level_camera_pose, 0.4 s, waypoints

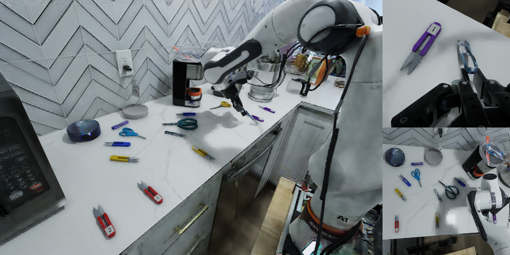R 287 421 826, 63 76 -14, -20 -1 -98, 14. Camera 478, 3 53 85, 100 -5 0
R572605457563576486480499402014

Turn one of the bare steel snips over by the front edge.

R571609463534592482453500412000
